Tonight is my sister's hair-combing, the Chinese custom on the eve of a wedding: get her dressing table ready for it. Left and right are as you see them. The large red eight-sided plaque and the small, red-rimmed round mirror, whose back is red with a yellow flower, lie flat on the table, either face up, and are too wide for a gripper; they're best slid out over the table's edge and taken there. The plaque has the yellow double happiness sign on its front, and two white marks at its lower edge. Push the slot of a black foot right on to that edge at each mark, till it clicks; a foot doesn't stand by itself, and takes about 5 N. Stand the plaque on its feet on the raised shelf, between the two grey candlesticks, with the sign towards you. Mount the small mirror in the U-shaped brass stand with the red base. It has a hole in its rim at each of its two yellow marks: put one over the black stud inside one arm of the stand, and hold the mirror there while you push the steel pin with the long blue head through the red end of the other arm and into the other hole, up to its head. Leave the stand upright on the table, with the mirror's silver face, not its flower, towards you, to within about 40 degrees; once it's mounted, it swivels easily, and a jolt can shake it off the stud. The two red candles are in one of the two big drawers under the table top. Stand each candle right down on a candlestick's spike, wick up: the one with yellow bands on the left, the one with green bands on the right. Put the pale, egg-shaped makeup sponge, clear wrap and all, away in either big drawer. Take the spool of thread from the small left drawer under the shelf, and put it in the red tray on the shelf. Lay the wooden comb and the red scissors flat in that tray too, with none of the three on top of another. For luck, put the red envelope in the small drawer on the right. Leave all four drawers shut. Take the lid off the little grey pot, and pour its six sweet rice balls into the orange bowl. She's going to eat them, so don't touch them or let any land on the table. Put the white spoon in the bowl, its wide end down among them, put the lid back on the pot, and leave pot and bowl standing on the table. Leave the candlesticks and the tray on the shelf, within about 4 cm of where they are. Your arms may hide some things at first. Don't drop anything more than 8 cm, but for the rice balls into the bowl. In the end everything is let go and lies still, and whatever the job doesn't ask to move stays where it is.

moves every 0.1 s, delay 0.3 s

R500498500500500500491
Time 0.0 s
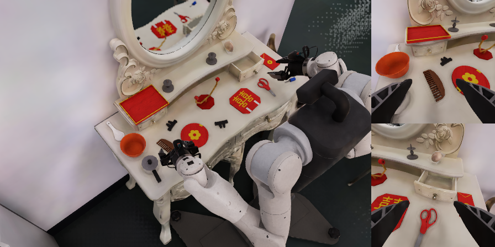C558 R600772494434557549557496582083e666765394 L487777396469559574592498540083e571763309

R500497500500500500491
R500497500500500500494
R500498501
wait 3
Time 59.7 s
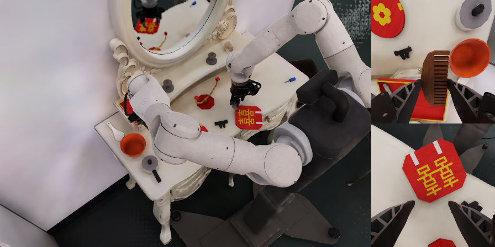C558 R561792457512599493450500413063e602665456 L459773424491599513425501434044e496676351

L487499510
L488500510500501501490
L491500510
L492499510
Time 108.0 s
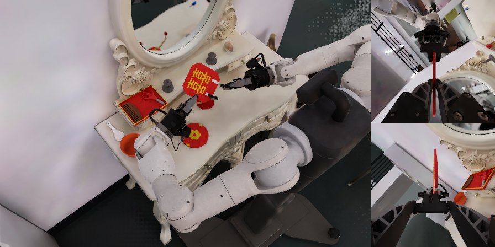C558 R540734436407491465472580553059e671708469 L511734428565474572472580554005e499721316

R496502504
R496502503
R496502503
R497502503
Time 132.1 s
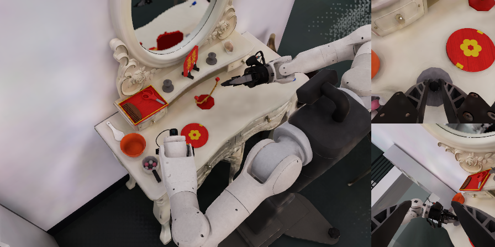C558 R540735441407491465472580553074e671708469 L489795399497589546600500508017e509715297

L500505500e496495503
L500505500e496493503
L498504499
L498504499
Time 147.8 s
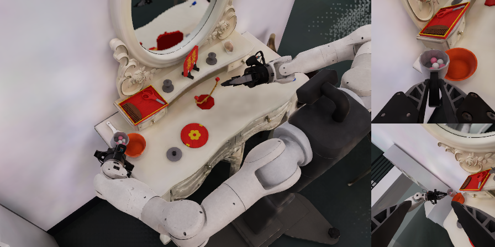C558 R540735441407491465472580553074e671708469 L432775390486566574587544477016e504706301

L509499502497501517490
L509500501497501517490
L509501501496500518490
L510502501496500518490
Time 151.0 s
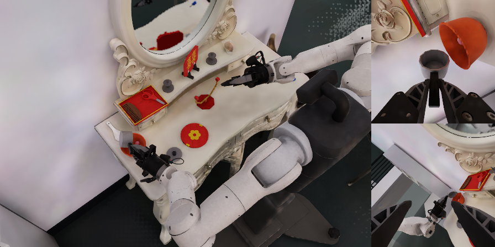C558 R540735441407491465472580553074e671708469 L446774393422507562473586457016e506713301

hold
hold
hold
hold
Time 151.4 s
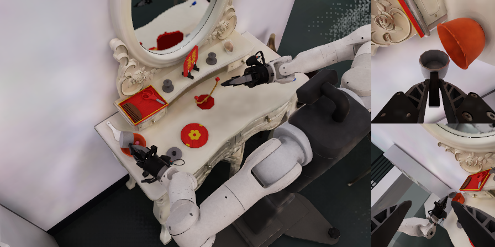C558 R540735441407491465472580553074e671708469 L447774393422506562471585456016e506713301

hold
L496500499502500492490
L493500498503500484490
L490496499503500482490
L491497501503500481490
L491496500504500481490
L492495500504500482490
L492495500504500482490
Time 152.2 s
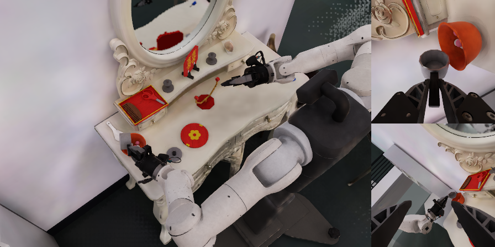C558 R540735441407491465472580553074e671708469 L444775392425521562491591459016e506707299

L492495500504500482490
L491494499503500482490
L490494499503500482490
L490494499504500482490
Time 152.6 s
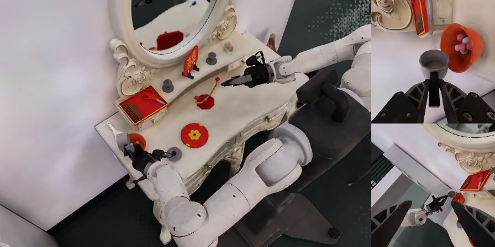C558 R540735441407491465472580553074e671708469 L441775392433538564517592464016e507698297

L490496498504500482490
L490496498503499482490
L490496498503499482490
L492497499504500483490
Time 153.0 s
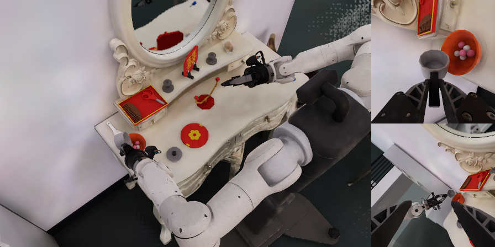C558 R540735441407491465472580553074e671708469 L439774391446552567542585468016e508694296

L493498499504499482490
L498498498505496483490
L501496498507494486490
L508498496507493488490
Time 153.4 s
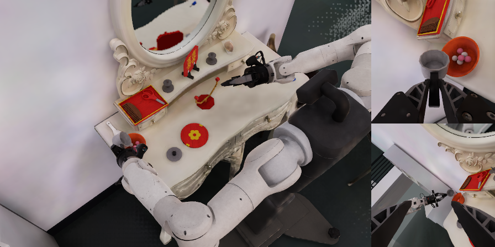C558 R540735441407491465472580553074e671708469 L437774391462562569564571471016e508694296

L511499494506492490490
L514499496506493492490
L515501496506493492490
L514501495506493492490
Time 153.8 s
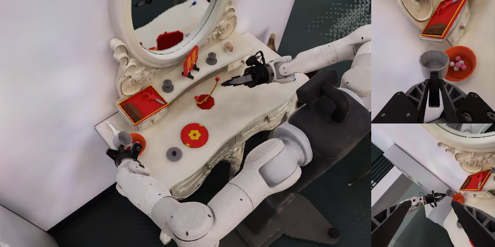C558 R540735441407491465472580553074e671708469 L438773389468562572579559484016e509693295

L515501494505493492490
L511501496503496495490
L511500497504496495490
L512500495505494493490
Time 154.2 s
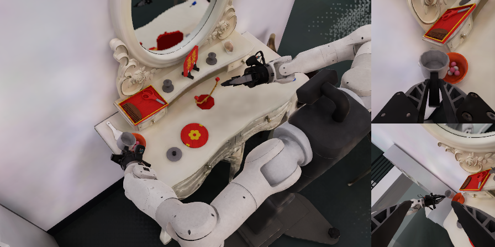C558 R540735441407491465472580553074e671708469 L443773387467559573586550498016e511689294

L514501494505493493490
L512500496504495495490
L512501496504495494490
L512501494505494494490
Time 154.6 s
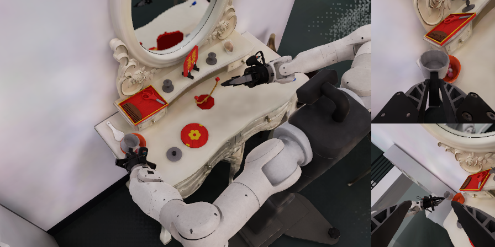C558 R540735441407491465472580553074e671708469 L448773385466558574590543508016e513686293

L514501494505493494490
L513501495504494494490
L513502496504495494490
L511502495504494494490
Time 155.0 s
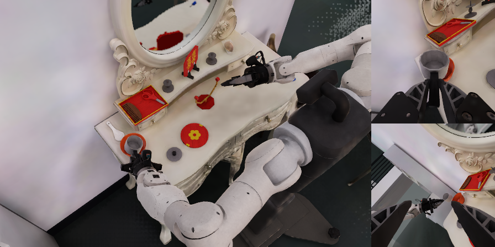C558 R540735441407491465472580553074e671708469 L453773383464556575592534518016e514683292

L512503494504494494490
L513503494505494494490
L508502496503496496490
L507504497502496496490
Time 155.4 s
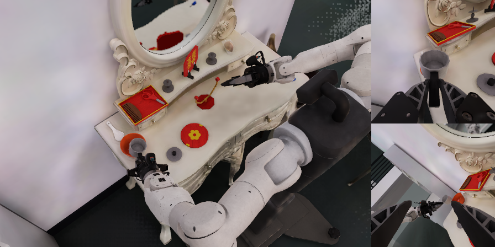C558 R540735441407491465472580553074e671708469 L458774381463555575593525528016e516680291

L508506495502495495490
L511508494503495495490
L511508494503495495490
L511509494502495494490
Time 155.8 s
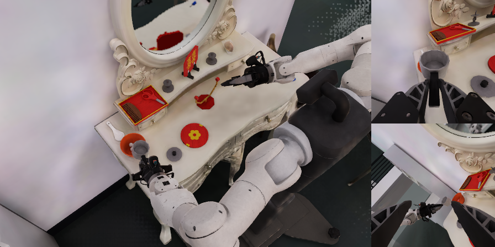C558 R540735441407491465472580553074e671708469 L462776379462555575592517535016e517679291

L509510495501495495490
L507511495501496496490
L508513496501496496490
L507513496501496496490
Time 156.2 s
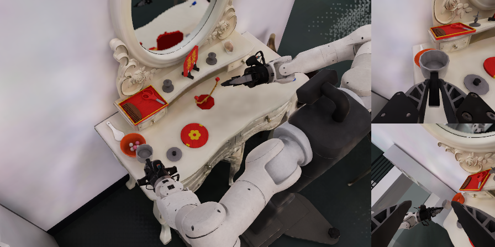C558 R540735441407491465472580553074e671708469 L466779377460555574590509542016e517679291

L507512497501497496490
L506511497501497496490
L505510496501497496490
L503507497500498498490
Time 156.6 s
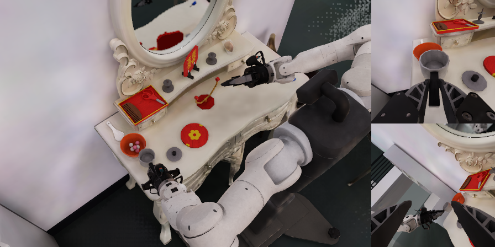C558 R540735441407491465472580553074e671708469 L468783375459556572589505546016e516681291

L501507498
L501508500
L500509499
L500508499
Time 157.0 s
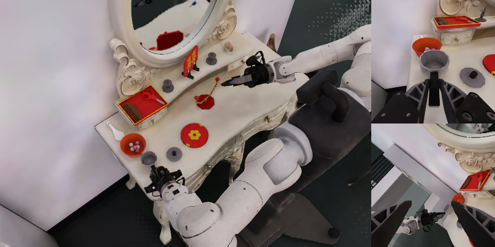C558 R540735441407491465472580553074e671708469 L470787374460557571587500549016e515682292

L499507499
L500506499
L500505499
L500506499
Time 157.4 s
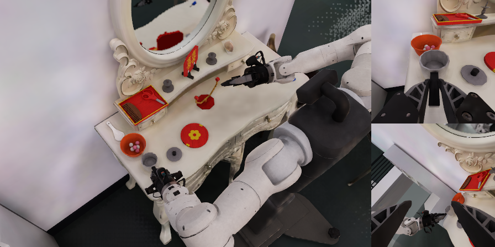C558 R540735441407491465472580553074e671708469 L471790374460558571587500549016e514684292

L499506499
L499506499
L500504499
L500504499
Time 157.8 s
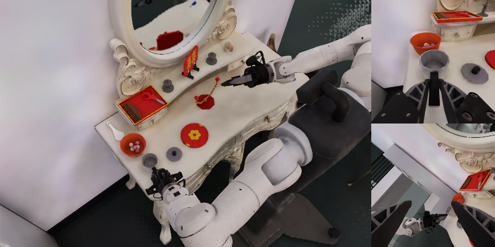C558 R540735441407491465472580553074e671708469 L471792374460557571587500549016e513686292

L500505499
L500505500
L499505500
L499506499
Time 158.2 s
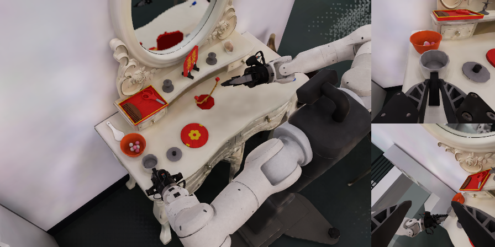C558 R540735441407491465472580553074e671708469 L471794374460558571587500549016e512687293

L500505499
L500503499
hold
hold
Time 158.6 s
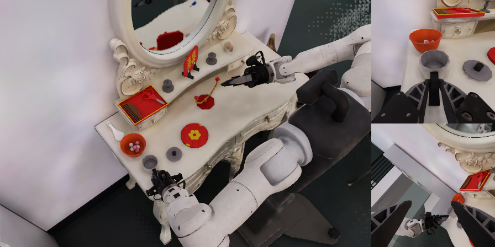C558 R540735441407491465472580553074e671708469 L471796374460558571587500549016e511689293

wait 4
L500500500500500500519
L500500500500500500519
L500500500500500500515
hold
hold
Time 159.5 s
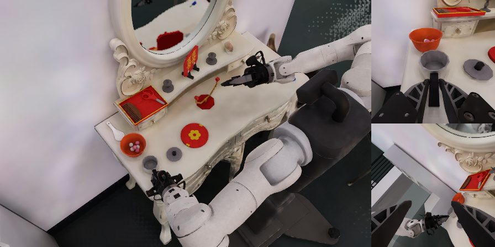C558 R540735441407491465472580553074e671708469 L471796374459557571587500549025e511689293

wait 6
L508488486
L515475472
L518468468
L519466473
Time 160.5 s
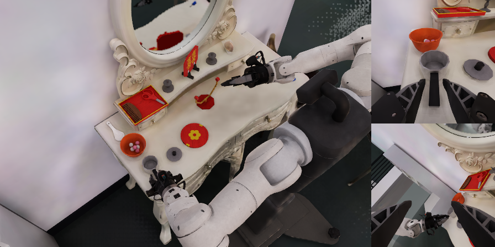C558 R540735441407491465472580553074e671708469 L471796374459557571587500549033e511689293

L512480485
L505495496
hold
hold
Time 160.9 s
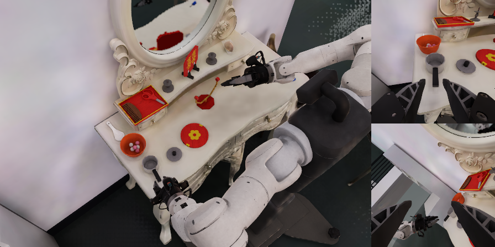C558 R540735441407491465472580553074e671708469 L477783362459557571587501549033e519673292

hold
L500500501e500500500
L498500503499499499500e498499502
L495500506498499499500e496498505
L492500509497499500500e493498507
L491501512496498500500e492498509
L492502516495498499500e490498511
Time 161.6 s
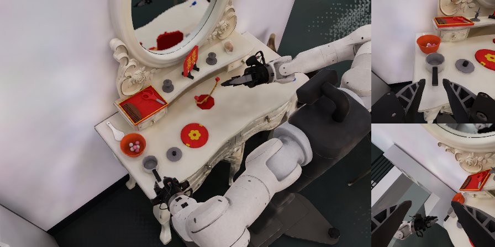C558 R540735441407491465472580553074e671708469 L477783362459558570587500550033e520671292

L493503518494499498500e489498513
L495503520494499498500e488499515
L499504523494499498500e487500515
L504505525494499497500e486501516
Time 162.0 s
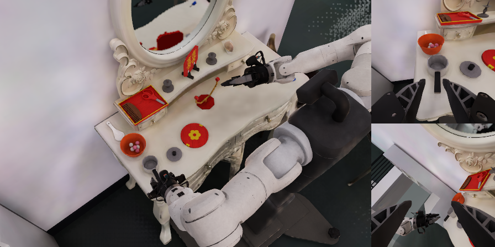C558 R540735441407491465472580553074e671708469 L473783367458563565585503552033e516670296

L507506526494500496500e486502516
L511506526493500495500e487503516
L514506525493500495500e487504516
L519506525494501495500e488506515
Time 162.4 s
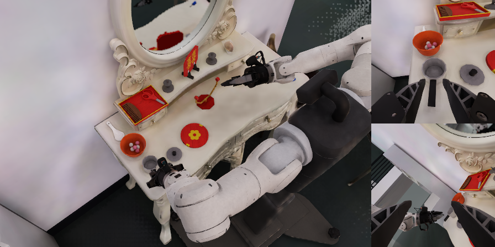C558 R540735441407491465472580553074e671708469 L473785376459571558584505554033e511670303

L521507523494502495500e489507514
L522506521494502495500e490507513
L522504518495502495500e491507512
L522503516496502495500e493506510
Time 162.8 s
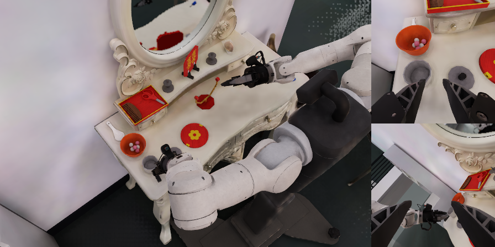C558 R540735441407491465472580553074e671708469 L478788386465579550584504553033e506672309

L520503513496502496500e494506508
L517502510497502497500e495506506
L513501507498502497500e497504504
L507500504e498502503
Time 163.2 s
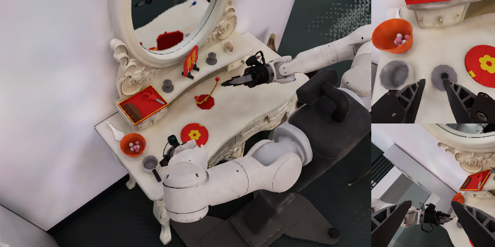C558 R540735441407491465472580553074e671708469 L487790392472585545586502551033e502675313

L503500502e499501502
hold
hold
hold
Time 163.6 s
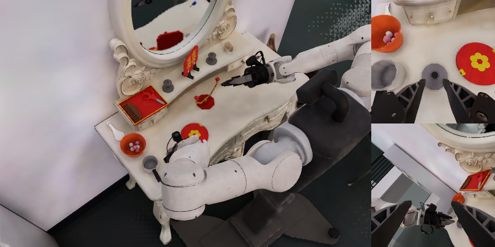C558 R540735441407491465472580553074e671708469 L491790395475586544587500549033e501676315

hold
L499504503
L498508504
L496510504
L496509504
L496508503
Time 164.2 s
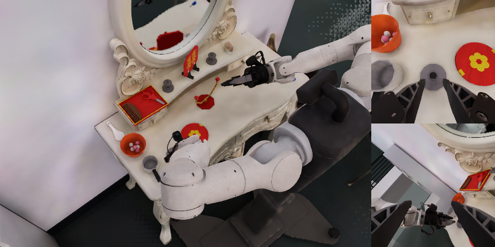C558 R540735441407491465472580553074e671708469 L491791396475587544587500549033e500677316

L497507503
L497506503
L497505503
L497505502
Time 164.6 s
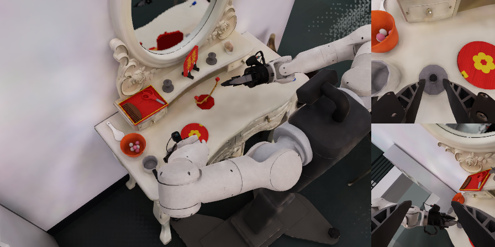C558 R540735441407491465472580553074e671708469 L490795397476587544587500549033e498681317

L498504502
L498503501
L498502502
L498503502
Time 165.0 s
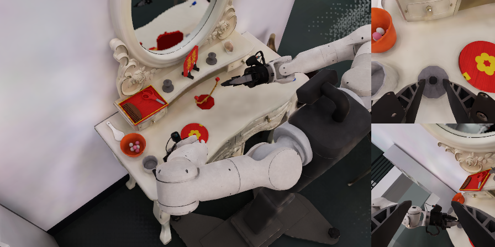C558 R540735441407491465472580553074e671708469 L490797398475587544587500549033e497682319

L497504502
L497505502
L498504502
L498504502
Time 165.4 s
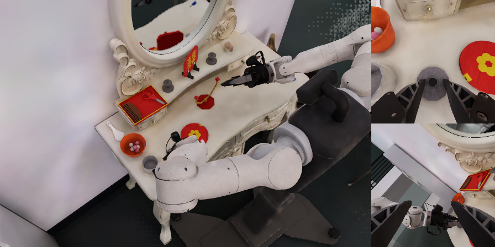C558 R540735441407491465472580553074e671708469 L489798399475587544587500549033e497683321

L498504502
L498504502
L498504502
L498502501500500500467
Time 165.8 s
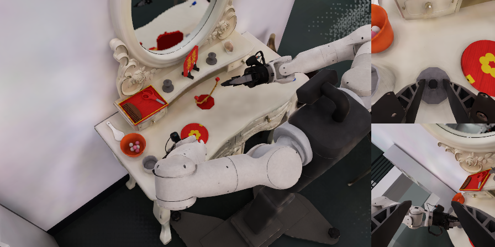C558 R540735441407491465472580553074e671708469 L489800400475587544587500549033e496684323

L499501501500500500467
L499500500500500500480
L499500500500500500485
L499500500500500500485
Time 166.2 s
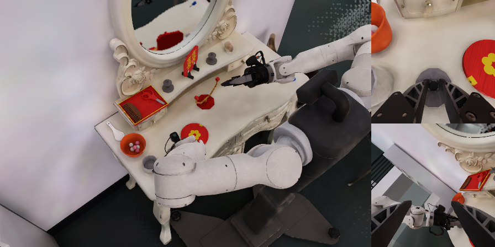C558 R540735441407491465472580553074e671708469 L488801400475587544587500549018e495684324

L499500500500500500485
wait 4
L500484499
L500469499
L500462502
L498465500
L492473493
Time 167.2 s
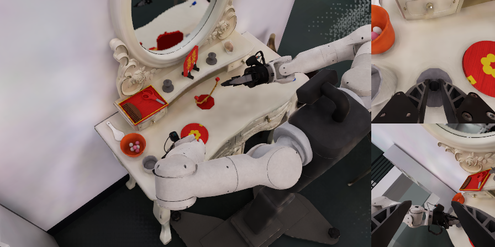C558 R540735441407491465472580553074e671708469 L488799400475587543587500549016e496683322

L487481487
L486491487
L487496490
L488499490
